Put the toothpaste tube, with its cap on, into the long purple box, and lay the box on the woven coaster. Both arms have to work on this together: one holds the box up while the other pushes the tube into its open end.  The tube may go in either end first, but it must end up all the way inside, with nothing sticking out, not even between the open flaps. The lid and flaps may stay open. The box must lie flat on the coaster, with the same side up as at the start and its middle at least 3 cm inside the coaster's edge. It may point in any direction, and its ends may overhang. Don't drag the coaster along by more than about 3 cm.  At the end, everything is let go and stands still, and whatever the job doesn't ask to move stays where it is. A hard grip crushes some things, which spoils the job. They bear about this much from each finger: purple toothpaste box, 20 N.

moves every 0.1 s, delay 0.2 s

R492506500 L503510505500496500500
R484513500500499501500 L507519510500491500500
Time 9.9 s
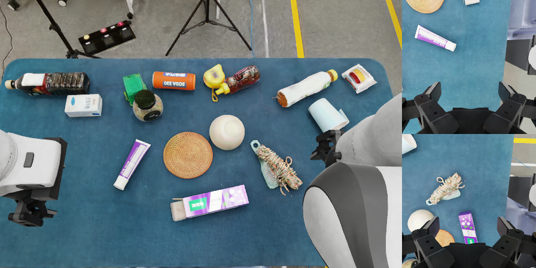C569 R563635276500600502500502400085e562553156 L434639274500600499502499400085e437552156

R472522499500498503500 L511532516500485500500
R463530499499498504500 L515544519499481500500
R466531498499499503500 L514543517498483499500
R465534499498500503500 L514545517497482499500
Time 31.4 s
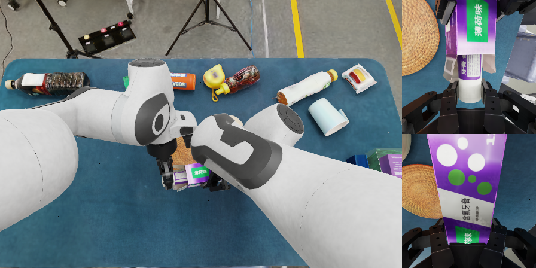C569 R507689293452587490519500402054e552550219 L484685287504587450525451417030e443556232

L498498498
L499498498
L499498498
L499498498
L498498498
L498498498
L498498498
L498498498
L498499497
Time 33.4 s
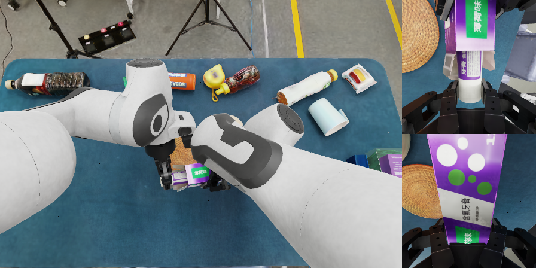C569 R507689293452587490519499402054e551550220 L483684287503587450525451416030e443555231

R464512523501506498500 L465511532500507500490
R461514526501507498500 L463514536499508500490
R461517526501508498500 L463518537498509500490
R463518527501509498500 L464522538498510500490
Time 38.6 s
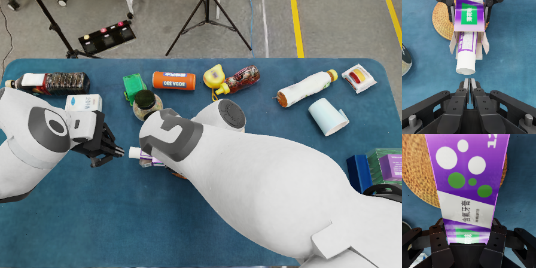C569 R482699309454589501498500400054e538560235 L448690310546589499499499400004e427553226

L502502503
L501502503
L501502503
L500502503
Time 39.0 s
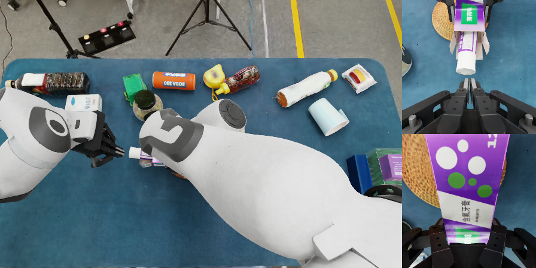C569 R482698309454589501498500400054e538560235 L448690310546589499499499400004e427553226

L500501503
L500501502
hold
hold
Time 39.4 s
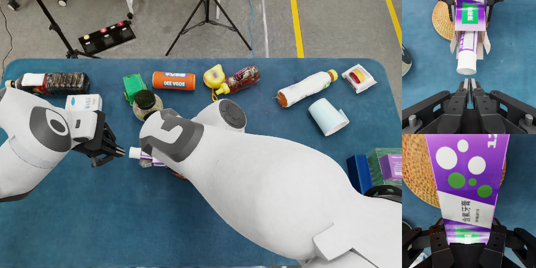C569 R482698309454589501498500400054e538560235 L448691310546589498499499400004e427553227

hold
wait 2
L509505500500501498496
L517511501501501496514
L531512500501501497500
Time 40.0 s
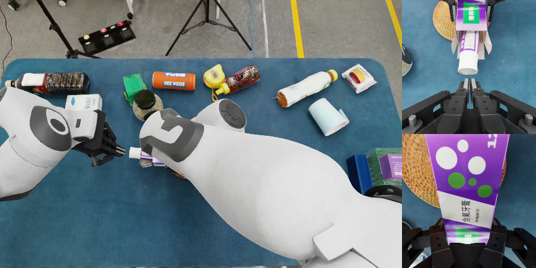C569 R482698309454589501498500400054e538560235 L448691310547588498499499400003e427554227

L538512500
L535509500500500499490
L532506499500500500486
L527503499500499500487
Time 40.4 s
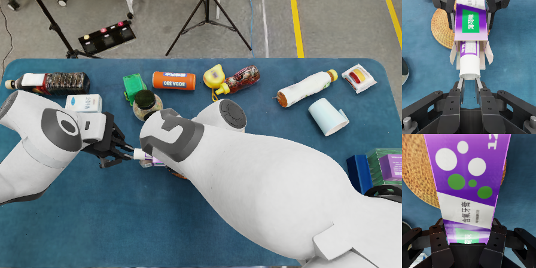C569 R483698309454589501498500400054e538560235 L455693310549587498498499400017e427555230

L523502499
L520502498
L517502497
L513503497499497501497
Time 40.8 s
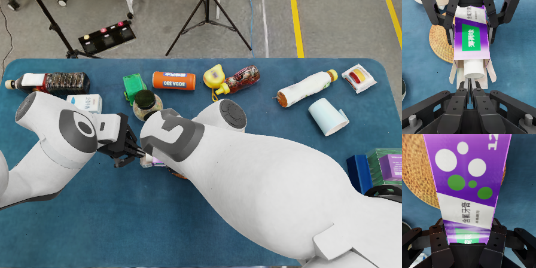C569 R483698309454589501498500400054e538560235 L463694311550586498496501400003e429555231

L512502496499497501514
L512502495499497501500
L513502495498498501500
L513502494498498502490
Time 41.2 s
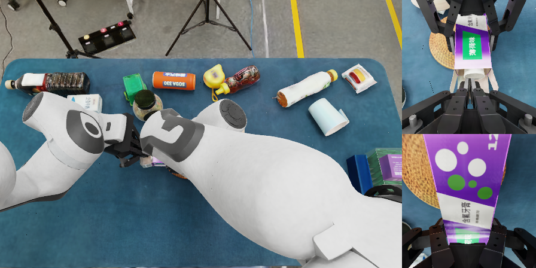C569 R483698309454589501498500400054e538560235 L466694311551586499496501400008e430556232

L511502494499497502486
L508502495499497502488
L505502495499497502500
L503502494498498501500
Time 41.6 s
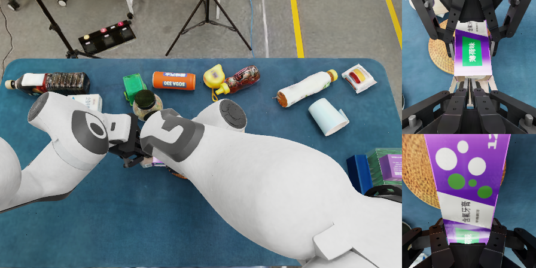C569 R483698309454589501498500400054e538560235 L469694311550586499496501400004e430556232

L503502494499498501500
L503502494499498501497
L502502495499498501514
L501501496
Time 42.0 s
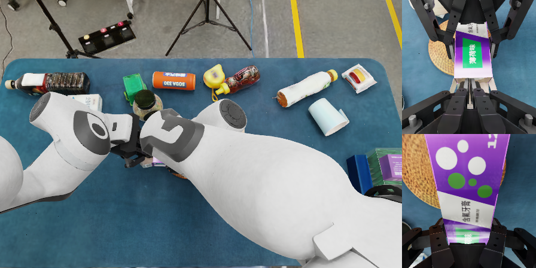C569 R483698309454589501498500400054e538560235 L470695310550586499496500400003e430556232

L500500497
L499499499500499500490
L498498500500500500486
L498498500500500500488
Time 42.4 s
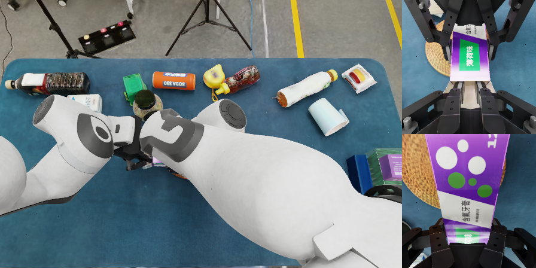C569 R482698309454589501498500400054e538560235 L471695309550587498498499400016e431556232

L498498500
L499498500
hold
hold
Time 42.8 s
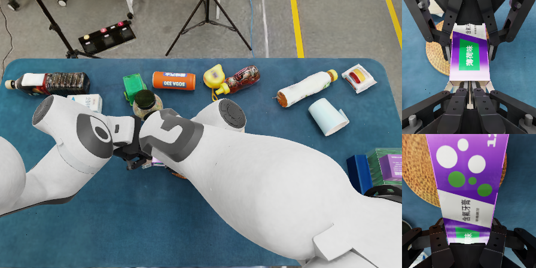C569 R482698309453588501498500400054e538560235 L470695309550587499498499400003e431556232

hold
hold
hold
hold
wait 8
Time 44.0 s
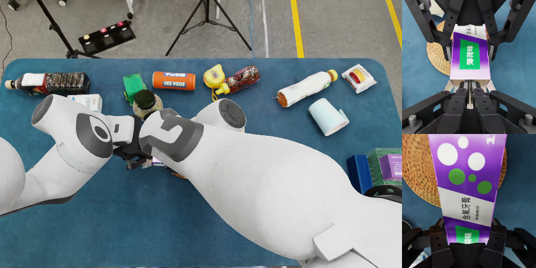C569 R482698309453588501498500400054e538560235 L470695309550587499498500400003e431555232

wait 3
L489494500
L480488500
L468481500
L460475500
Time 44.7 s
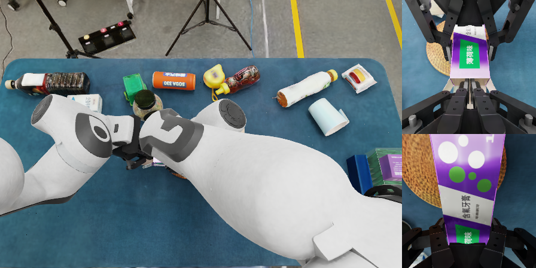C569 R482698309453589501498500400054e538560235 L470694309550587498498499400003e431555231

L467479500
R500506500500500495500 L466478500501501501540
R500511500500500491500 L468479499501502501540
R499512501500500491500 L473484499501502501540
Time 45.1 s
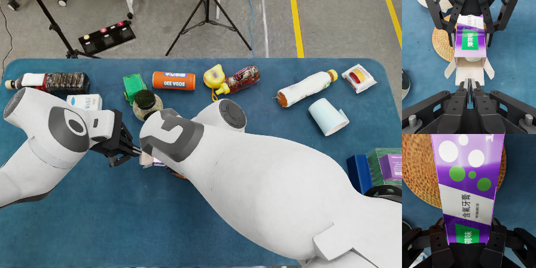C569 R482698309454589501498500400054e538560235 L460688310550587499500498400004e430552226

R497513500500501491500 L474484500501502501540
R496512501500501491500 L476485502501502500540
R497511503501501492500 L478486502502502500540
R496509505501501493500 L480487504502502500534
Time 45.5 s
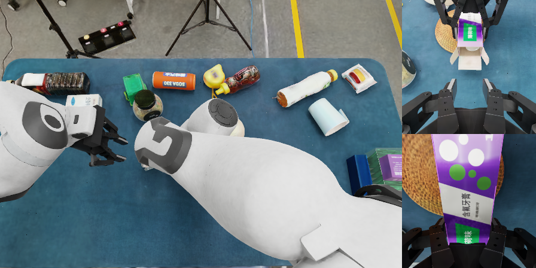C569 R483701308461592500499499400054e536561235 L451682309549587498500498400045e430550221

R496507506501500495500 L485490505502503500523
R496507506501501496500 L488492505502503500512
R495507507 L490494506502503499500
R495508508 L490494506502503499500
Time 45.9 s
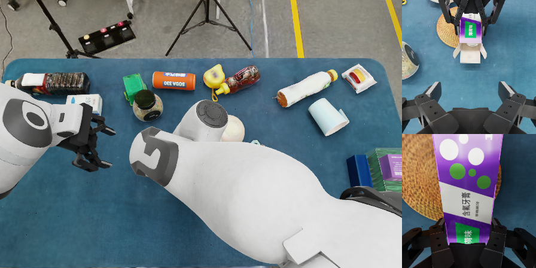C569 R484703307468595499499499400054e534562235 L446679308549587499501498400084e430549218

R495509508 L490494505502503499500
R494509508 L489494506502503500500
R494507508 L491495505502504500500
R494507507 L494497506502504500500
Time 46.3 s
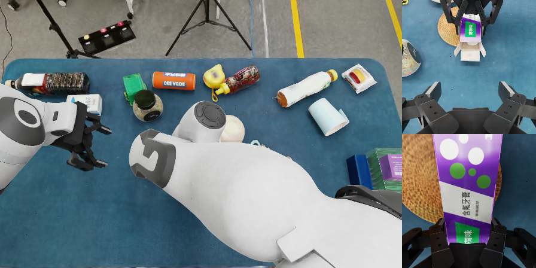C569 R484704307469595499499499400054e533562235 L444677308549587499501498400085e430549217

R494508507 L497498506502503499500
R494507507 L498499506502503499500
R493506507 L498499505502503499500
R493506506 L498499506502503499500
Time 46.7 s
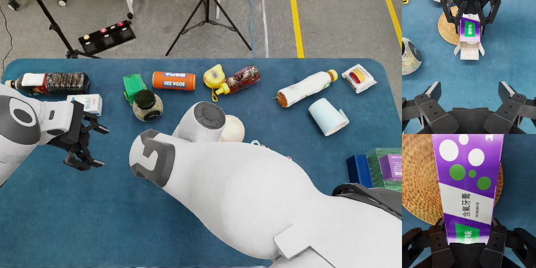C569 R484705307469595500499499400054e533563236 L442676308549587498501498400085e430549217

R493505506 L498500505
R493505506 L499501504
R493504506 L500502503
R493504506 L501503502
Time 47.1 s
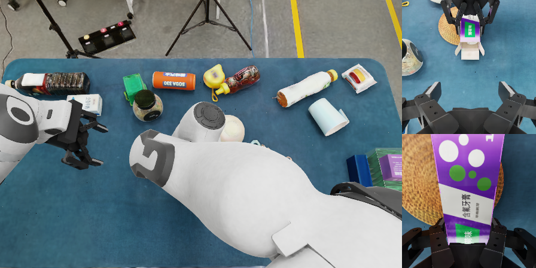C569 R484706307469595500499499400054e532563236 L442676309549587499499499400085e430549217

R494503504 L502503502
R496501502 L502503502
L502503502
L501503502
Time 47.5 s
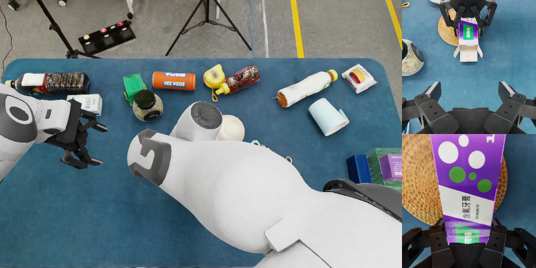C569 R483707309470595501499500400054e531564237 L441675309549587499498500400085e430549217

L501502501
hold
hold
hold
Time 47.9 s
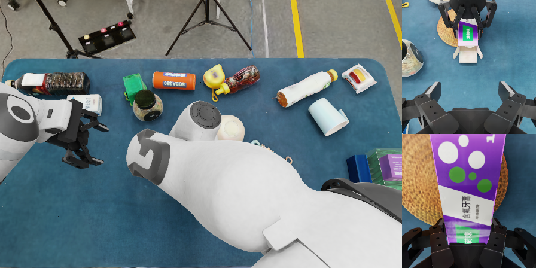C569 R482707309470595501499500400054e531564237 L442676310550587498498499400085e429549218

hold
R501500499500500500517
R501500499500500500517
R501500499500500500517
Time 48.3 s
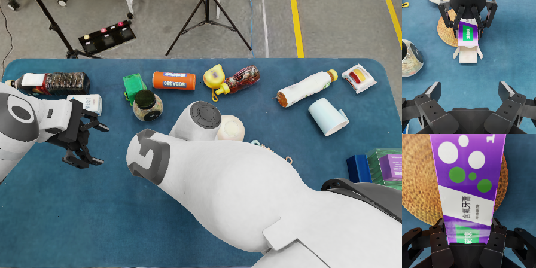C569 R482707309469595501498500400054e531564237 L442676310550587498498499400085e429549218

R501500499500500500506
hold
hold
hold
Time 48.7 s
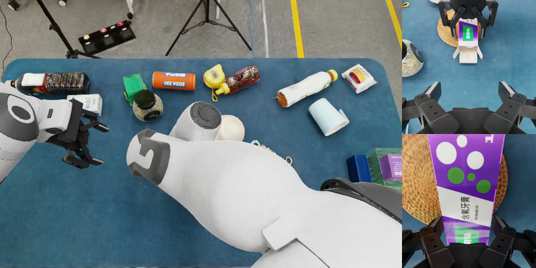C569 R482707309469595501498500400071e531564237 L442676310550587498498499400085e429549218

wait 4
R502488499
R504478499
R507456499500499500514
R511437498500499500514
R514427494498499500514
R516425490
R515446487
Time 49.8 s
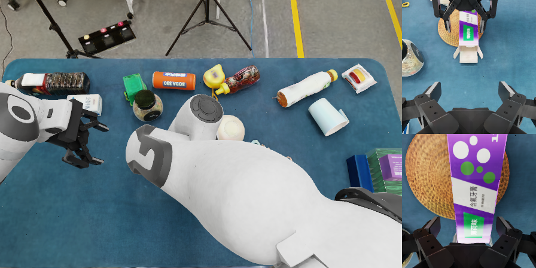C569 R483698312469595503498502400084e534561233 L442676310550587499498500400085e429549218

R514469486
R511489486498499497500
R510500488498498496500
R508502490498498496500
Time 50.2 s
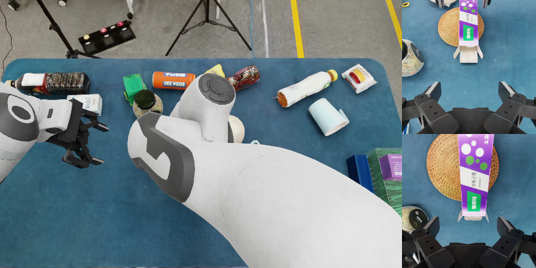C569 R484682311466594503497502400085e541554224 L442676310550587499498500400085e429549218

R508500493498499497500
R506498496
R504496497
R502495498
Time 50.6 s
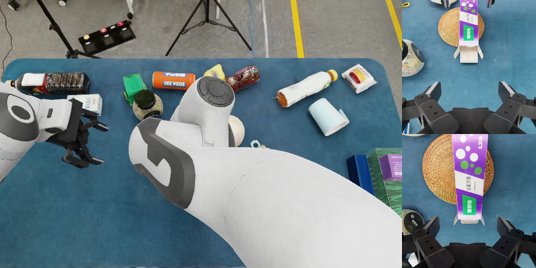C569 R486683309469595501498501400085e541553224 L442676310550587499498500400085e429549218

R501495498
R500497498
hold
hold
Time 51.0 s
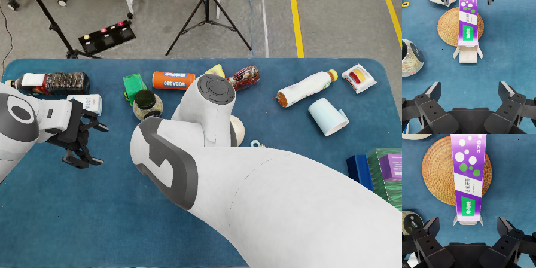C569 R486682309469595500498500400085e542553223 L442676310550587499498500400085e429549218

hold
hold
hold
hold
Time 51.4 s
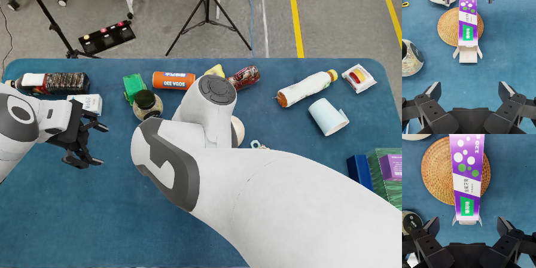C569 R487682308469595500498500400085e542553223 L442676310550587499498500400085e429549218

hold
hold
hold
hold
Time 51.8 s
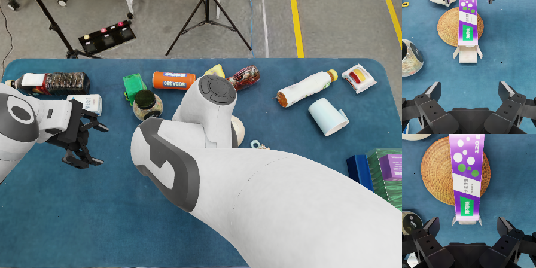C569 R487682308469595500498500400085e542553223 L442676310550587499498500400085e429549218

hold
hold
hold
hold
